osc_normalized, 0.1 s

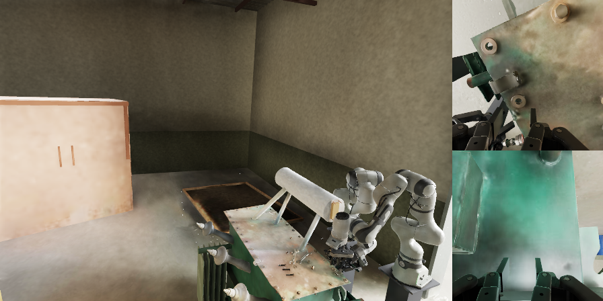R 385 61 -60, 93 9 -35, -10 100 0, 35. L 457 119 49, -5 -10 -99, 90 -43 -1, 38. Camera 1491 1113 1097, -31 -92 -26, -95 32 0

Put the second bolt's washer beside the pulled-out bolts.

[0.000, 0.000, 0.000, 0.000, 0.000, 0.000, 0.19, 0.001, -0.002, -0.011, 0.000, 0.000, 0.000, 0.15]
